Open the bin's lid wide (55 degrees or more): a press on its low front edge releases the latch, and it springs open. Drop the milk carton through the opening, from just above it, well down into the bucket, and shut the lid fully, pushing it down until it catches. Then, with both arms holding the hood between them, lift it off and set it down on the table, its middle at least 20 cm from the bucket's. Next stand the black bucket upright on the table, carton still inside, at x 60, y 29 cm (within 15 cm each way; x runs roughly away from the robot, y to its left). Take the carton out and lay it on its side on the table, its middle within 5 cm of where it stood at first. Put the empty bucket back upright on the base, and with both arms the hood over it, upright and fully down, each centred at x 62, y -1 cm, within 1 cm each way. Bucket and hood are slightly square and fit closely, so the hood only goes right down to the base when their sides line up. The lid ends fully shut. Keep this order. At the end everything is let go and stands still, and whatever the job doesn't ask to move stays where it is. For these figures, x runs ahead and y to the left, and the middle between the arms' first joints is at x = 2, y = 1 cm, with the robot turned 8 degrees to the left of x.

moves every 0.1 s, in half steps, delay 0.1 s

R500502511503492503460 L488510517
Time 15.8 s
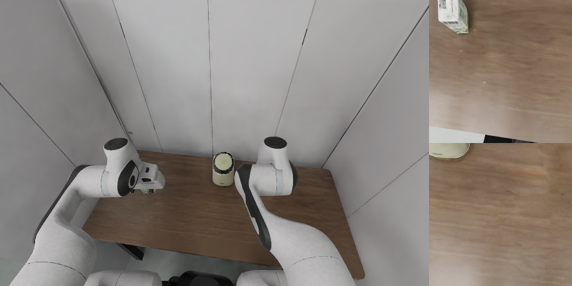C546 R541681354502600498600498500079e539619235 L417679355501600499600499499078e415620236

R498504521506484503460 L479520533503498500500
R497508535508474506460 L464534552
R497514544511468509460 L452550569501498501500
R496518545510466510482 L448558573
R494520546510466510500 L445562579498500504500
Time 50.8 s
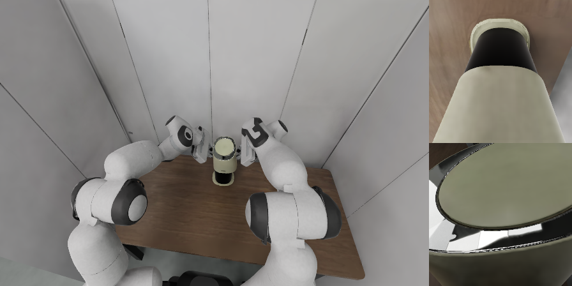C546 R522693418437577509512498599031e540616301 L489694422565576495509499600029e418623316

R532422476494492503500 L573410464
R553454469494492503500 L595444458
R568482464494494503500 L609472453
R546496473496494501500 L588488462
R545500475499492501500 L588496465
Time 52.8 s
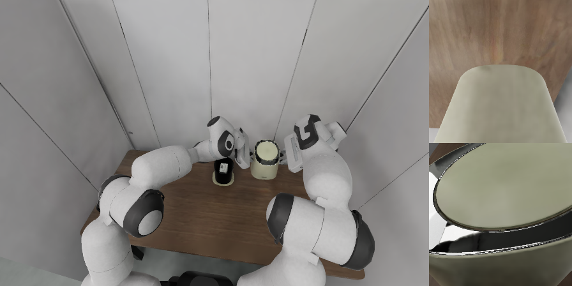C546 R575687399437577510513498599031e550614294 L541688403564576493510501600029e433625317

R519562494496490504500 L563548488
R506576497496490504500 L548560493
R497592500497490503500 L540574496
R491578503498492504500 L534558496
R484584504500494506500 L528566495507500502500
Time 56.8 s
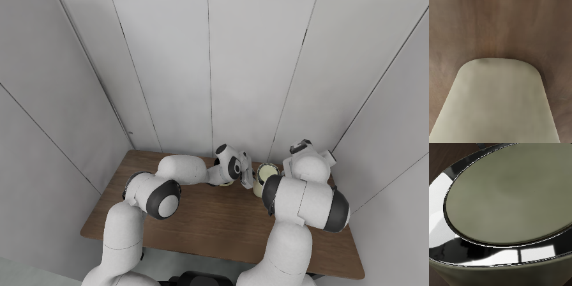C546 R582726397436577506510501600031e552623313 L546724403566575493509501600029e439639330

R526402498 L397398539504502534500
R523416492 L391436553504500545500
R522444491 L406472555504498543500
R523472490 L416494559503498544500
R523492490 L420504564504500545500
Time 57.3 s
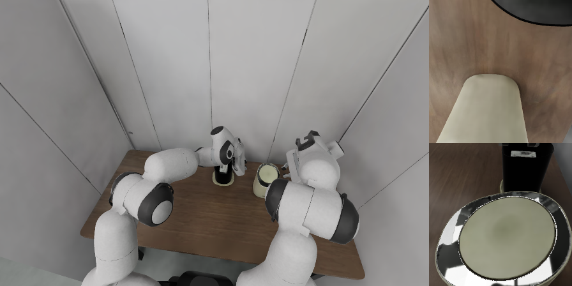C546 R582711398435576508510498599031e552620307 L532710411550586493510502599029e437632324

R524502491 L430502560503500541500
R523502492 L428500570503498541500
R523502492 L424498576503498544500
R523502492 L429498571504498540500
R521502494 L426496577504498543500
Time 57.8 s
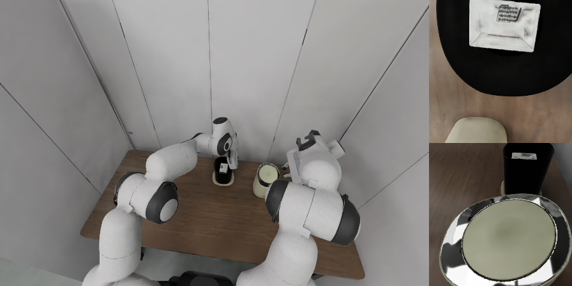C546 R583711397436576507510499600031e552619307 L520710420528596493511504599029e439636327

R518502499 L422496581505498544500
R511504503 L428496572506496541500
R504506507 L434514570506496538500
R500506506 L440532564504496534500
R498504504 L451532551505496528500
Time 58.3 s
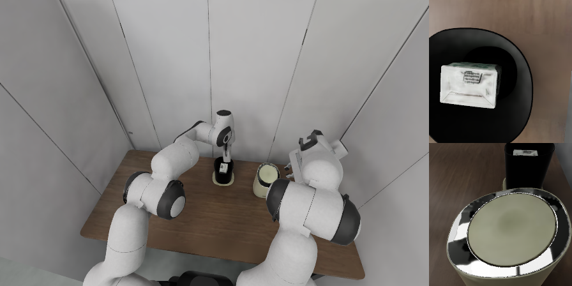C546 R585711397436577506510501600031e553620307 L510712430508599493511506599029e443643332

L462538538505496520500
R496498501 L471536527505496514500
R496496498 L472530520505496512500
R496498498 L474518519507496510500
R496498498 L474512519507496510500
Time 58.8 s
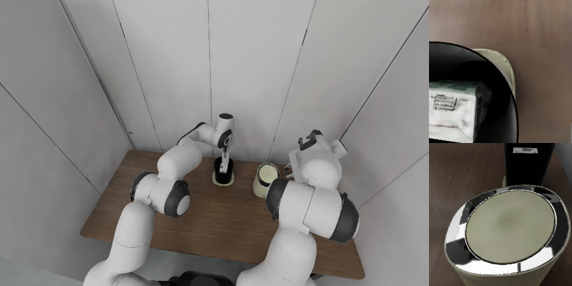C546 R586712397436577505509501600031e553620308 L509721433504600492511508599029e445649336

R496498498 L472510517508496509500
R496498498 L472508517508496509500
R496498498 L472510517508496509500
R497498497 L471512516508496509500
L473512515508496509500
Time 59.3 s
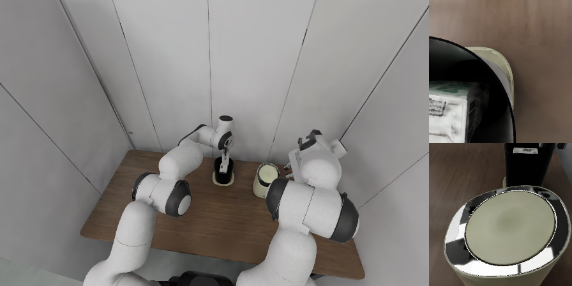C546 R585712397436577505509501600031e553620308 L509725433504600492511508599029e445650337

L471510513507496510500
L470504512507496510500
L470498512507496510500
L471492513508496509500
L471490513508496509500
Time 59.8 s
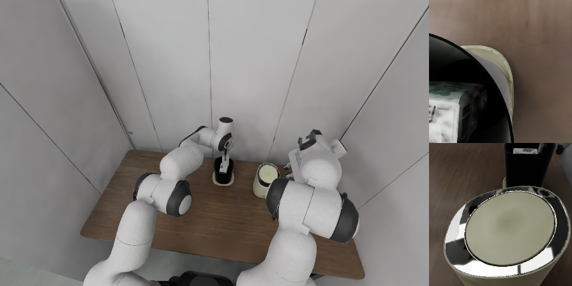C546 R585711397436577505509501600031e553620308 L509727433504600491511508599029e446651337

L471490513508496509500
L470490512508496509500
L473490509507496507500
L480490502504498507500
L489492497
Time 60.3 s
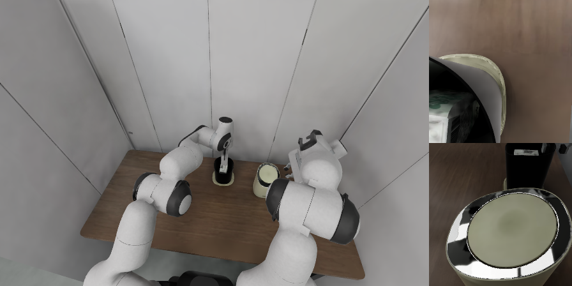C546 R585711397436576505509501600031e553620307 L506727436501600495509505599029e445651337

L495494491
L497496491
L499500493
hold
hold
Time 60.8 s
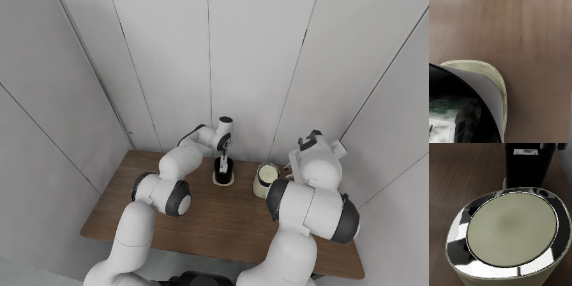C546 R585711397436577506509501600031e553620307 L506726435499600495509505599029e445650336

hold
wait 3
L501500501500500497494
L501500501500500497494
L501500501500500497489
L501500501500500497491
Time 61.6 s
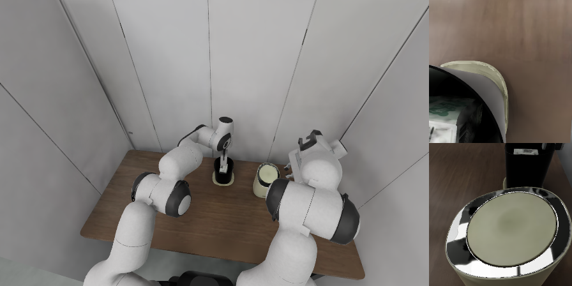C546 R585711397436577506509500600031e553620307 L505726435499600495509505599020e445649336

L501500501500500497489
L501500501499500499496
L501500501499500499495
hold
hold
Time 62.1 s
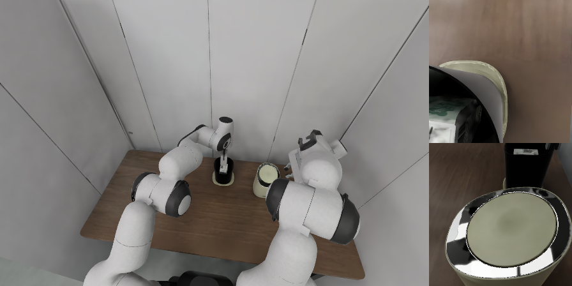C546 R585711397436577506509500600031e553620307 L505726435499600495509505599001e445649336

hold
L501500501499500499504
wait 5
L503476500
L503452500
L477434505
L450422505
L422438507
L404458505
L394482500
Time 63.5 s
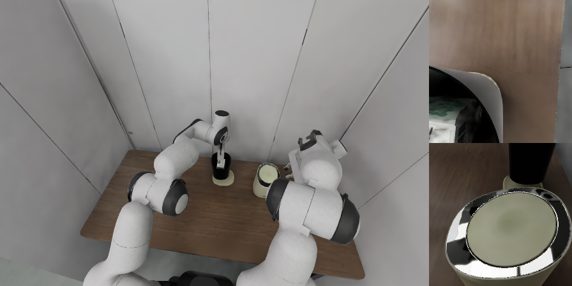C546 R585711397436577506509500600031e553620307 L498715438500600496508504600001e442646336

L417496490
L418502489
L420500490
L410498491
L424496492
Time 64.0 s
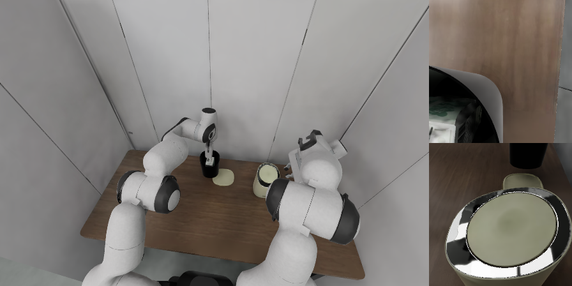C546 R585711397436577506509500600031e553620307 L482716440500600494508506600001e435642335

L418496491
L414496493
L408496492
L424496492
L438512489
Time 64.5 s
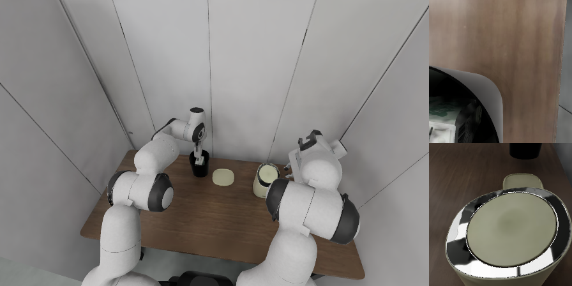C546 R585711397436577506509500600031e553620307 L467716442500600494508506600001e430639334

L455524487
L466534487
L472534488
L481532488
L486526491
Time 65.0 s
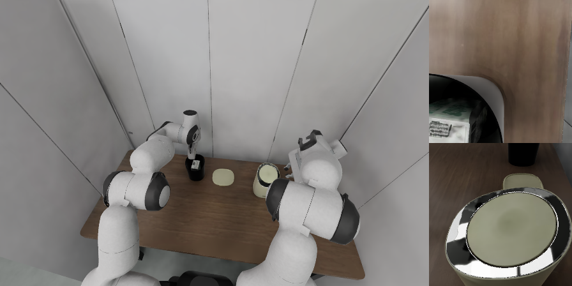C546 R585711397436577506509500600031e553620307 L461721442500600494508506600000e428638333

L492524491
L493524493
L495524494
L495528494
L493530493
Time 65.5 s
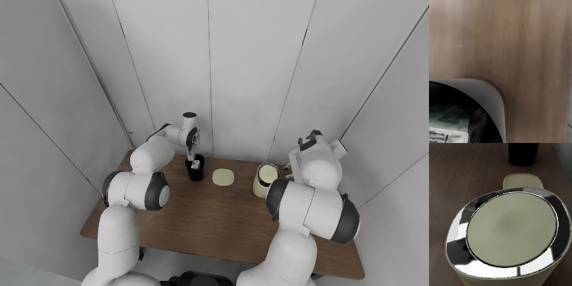C546 R585711397436577506509500600031e553620307 L460723441500600495508505600000e428638333

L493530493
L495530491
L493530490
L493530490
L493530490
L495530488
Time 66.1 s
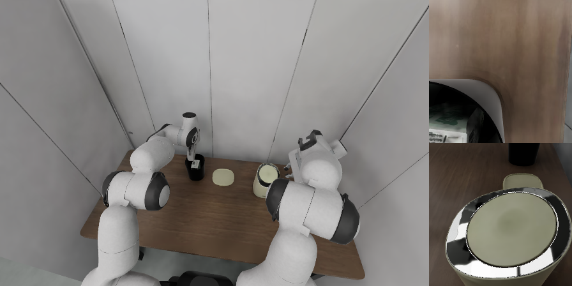C546 R585711397436577506509500600031e553620307 L460723442500600496508504600000e428638333

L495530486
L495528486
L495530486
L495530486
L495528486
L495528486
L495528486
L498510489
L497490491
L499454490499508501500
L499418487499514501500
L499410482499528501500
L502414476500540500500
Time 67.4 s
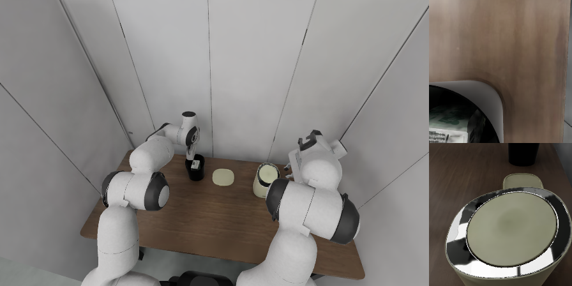C546 R585711397436577506509500600031e553620308 L460718442500600495514505599000e428637332

L502434470501550499500
L503458468500554500500
L501474463500556500500
L496480460500556500500
L493478460501556501500
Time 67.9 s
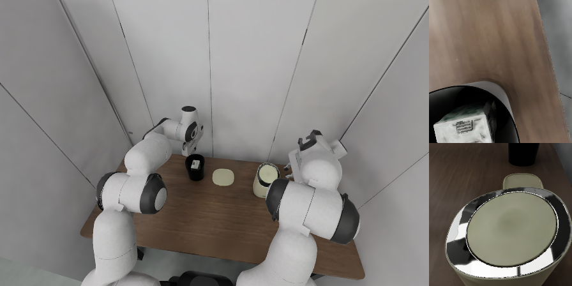C546 R585711397436577506509500600031e553620308 L462711438501600496545503589000e427633328

L493474460501556501500
L491472461504556502500
L493470463506558503500
L493472463506558503500
L490474463507558504500
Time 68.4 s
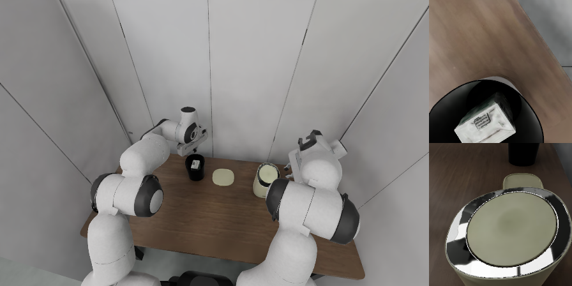C546 R585711397436577506509500600031e553620308 L462709433502600495573502568000e425629324

L490474463507556504500
L489476464507556504500
L489476464507558504500
L489476464507558504500
L489476464507558504500
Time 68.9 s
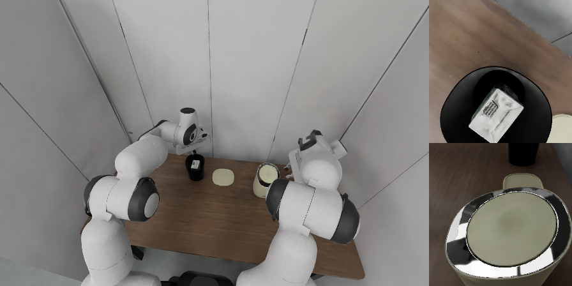C546 R585711397436577506509500600031e553620308 L463706429502600496592499538000e424626320

L490476466508554506500
L488478473508542506500
L488480473508538506500
L488480476507538504500
L488482476507536504500
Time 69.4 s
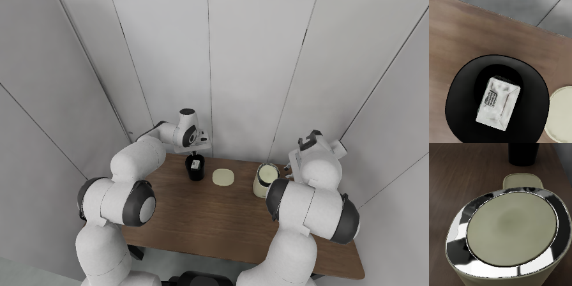C546 R585711397436577506509500600031e553620308 L463704425503600497599498512000e423623316

L488482476507534504500
L490482477507532504500
L489484480505524506500
L491486484505516506500
L489488488505508506500
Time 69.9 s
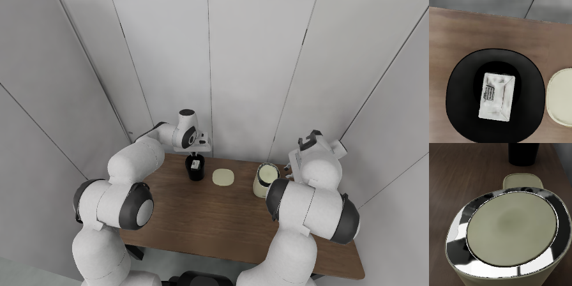C546 R585711397436577506509500600031e553620308 L463703423502600498600497495000e423622314

L489488491505506506500
L488488492504504504500
L488488492504504504500
L488490492504502504500
L492492494504502504500
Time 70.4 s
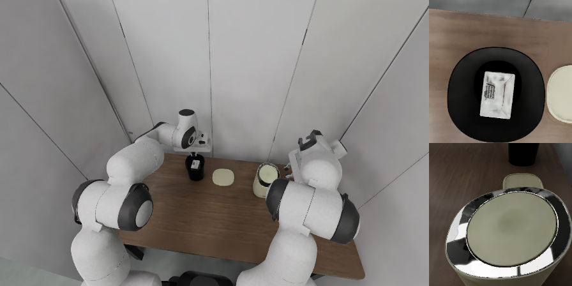C546 R585711397436577506509500600031e553620308 L463702422502600499600498493000e422621313

L496496496
hold
hold
L500504503
L501504504
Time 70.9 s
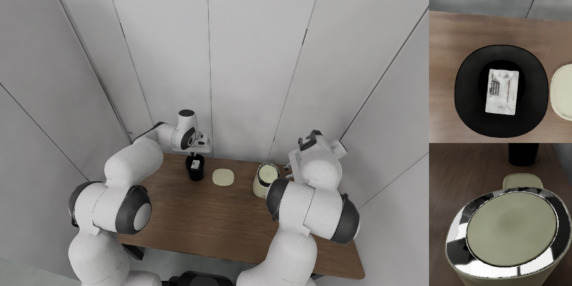C546 R585711397436577506509500600031e553620308 L462701421500600500600500492000e422620312

L501502504
L501502504
L501502504
L501502504
L501502504
L501502504
L503518509493502501540
L502534514487506501540
L505560523476512503540
L506578533467516503522
L507566534472514502508
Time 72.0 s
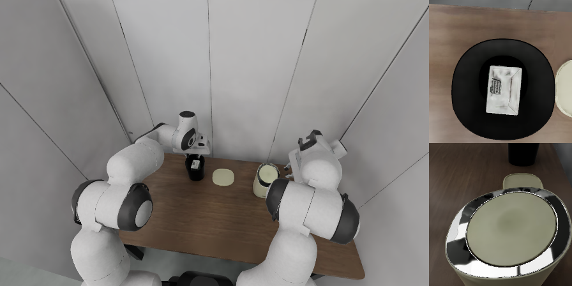C546 R585711397436577506509500600031e553620308 L461708421498600493599501489050e422623316

L511572536474512502500
L512570530480512502500
L512556522483510502500
L511550515489508502500
L510540510493506501500
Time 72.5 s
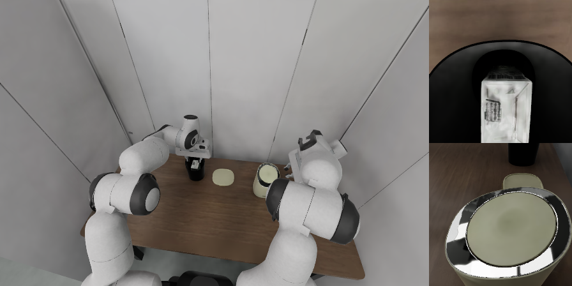C546 R585711397436577506509500600031e553620308 L462722425497598481599500484052e423631327

L507530507496504501500
L505516506
L505506509
L505498509
L505496509
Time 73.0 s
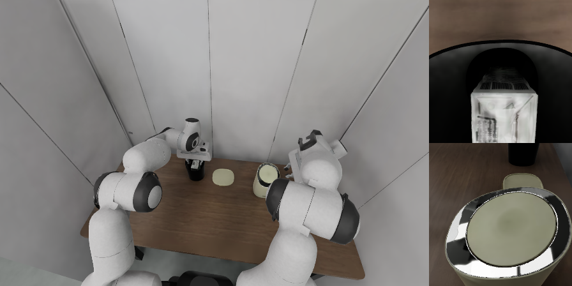C546 R585711397436577506509500600031e553620308 L462726425497598479599499484052e423634330

L505506509
L505514509
L504522507
L504520507
L503520506
L503520506
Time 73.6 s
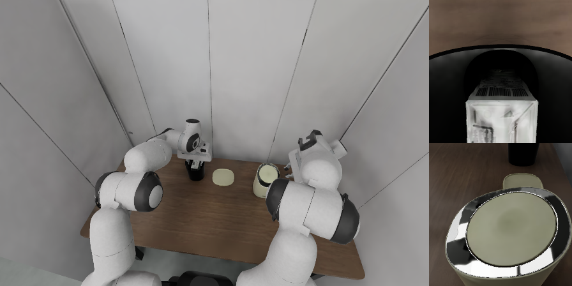C546 R585711397436577506509500600031e553620308 L462728426497598479599499484052e424635331

L501520504
L501520504
L501516504
L501510501
L501506501
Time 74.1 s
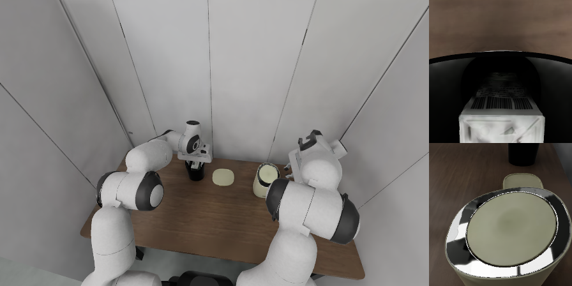C546 R585711397436577506509500600031e553620308 L462731426497598479599499484052e424636332

hold
hold
hold
L501500501500502500495
L501500501500502500495
L501500501500502500491
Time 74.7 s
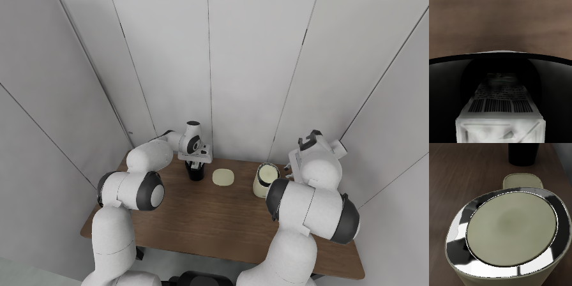C546 R585711397436577506509500600031e553620308 L463732426497598480598500483041e424636332

L500498503500500500491
L500498503500500500491
L500498503500500500491
L501498501500500500491
L501500501500500500495
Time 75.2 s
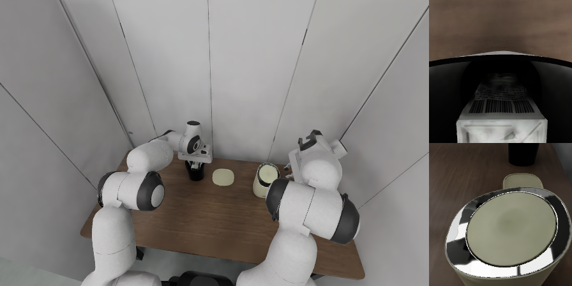C546 R585711397436577506509500600031e553620308 L462732426496598480598500482038e424636332

L500500500500500500495
L500500500500500500495
L500500500500500500506
L500476500
L500452500
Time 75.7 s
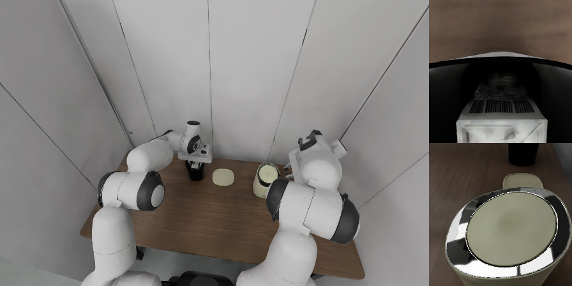C546 R585711397436577506509500600031e553620308 L463731426496598480598500482038e425636332

L499408499
L499372493
L499342487
L501328483
L502328482
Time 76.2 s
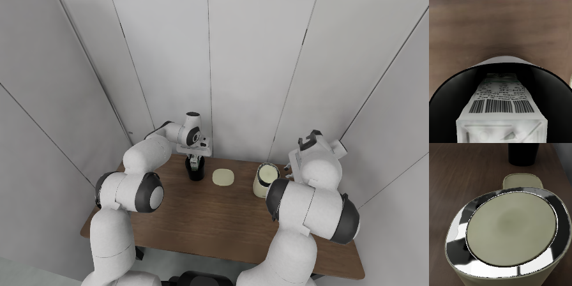C546 R585711397436577506509500600031e553620308 L462712429494598481598502482038e425633329

L504334480
L485378473507488499500
L466420466518480505500
L446470454526472511500
L431506444532466514500
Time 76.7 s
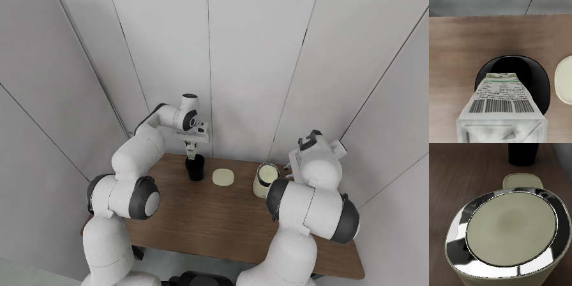C546 R585711397436577506509500600031e553620308 L459689428493599489599506487038e424626320

L420526435536464518500
L416534428537462520500
L415534423537462520500
L417532422539462521500
L417530422540464520500
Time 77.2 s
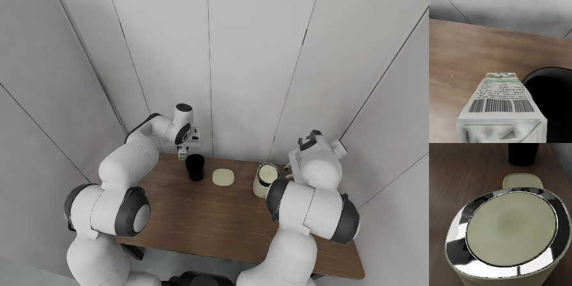C546 R585711397436577506509500600031e553620308 L445694424481598510598518510038e422618306

L418528423542464518500
L419528425540464517500
L418528426540464517500
L418530426540464517500
L419530428541464514500
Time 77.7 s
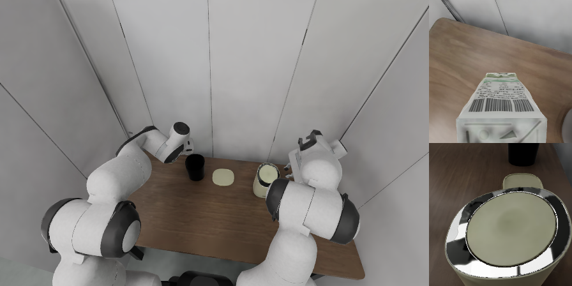C546 R585711397436577506509500600031e553620308 L432699417464589528590526535038e420614295

L420530429541464514500
L420528429541466514500
L420528432542466513500
L422528431542466513500
L423528432542466513500
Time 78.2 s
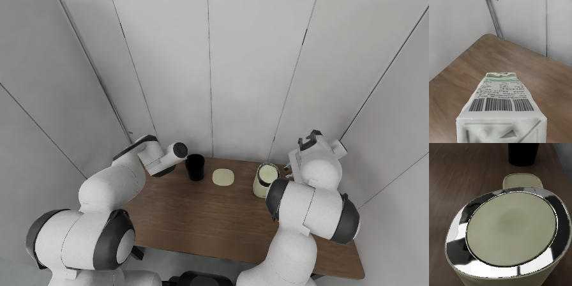C546 R585711397436577506509500600031e553620308 L417704410447574540578524558038e418612289

L425528431542466513500
L426530432541466514500
L428534431540464517500
L434548435540464517500
L441562440542466518500
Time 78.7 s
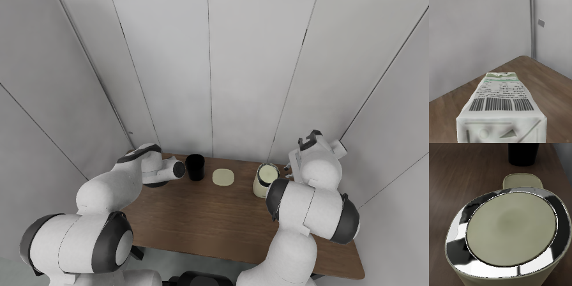C546 R585711397436577506509500600031e553620308 L404710403431557545562515577038e418612288

L461554455529474511500
L474572467524480508500
L484584477521482508500
L485598481522480509500
L491582481517484506500
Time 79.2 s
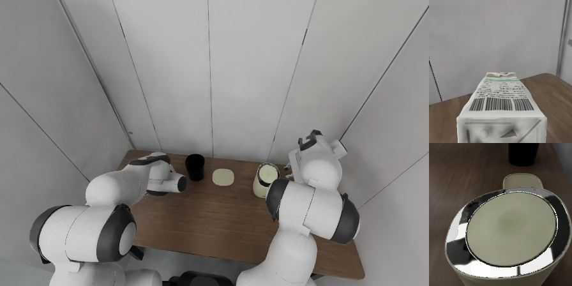C546 R585711397436577506509500600031e553620308 L398720398421543544551505586038e418614295

L496584487513488505500
L499574493511490503500
L499566496511492503500
L500560494510492502500
L500546494508494500500
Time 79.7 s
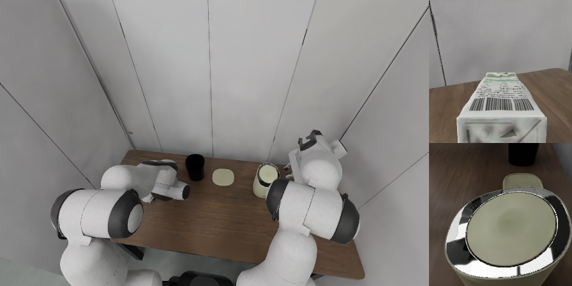C546 R585711397436577506509500600031e553620308 L398734397418539542546503589038e418618307

L500540494507496502500
L499532496507496502500
L499528493506496500500
L499528493506498500500
L499526493
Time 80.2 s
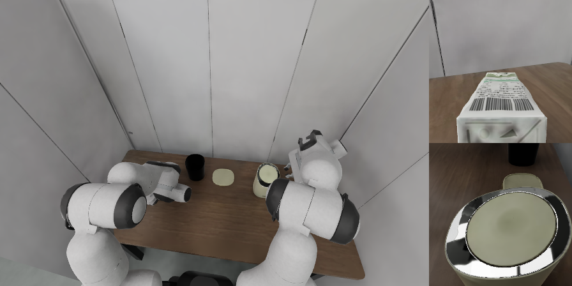C546 R585711397436577506509500600031e553620308 L398739397418539541545502589038e418621313

L497526491
L497528491506496500500
L497522491506496500500
L497516491
L497510491
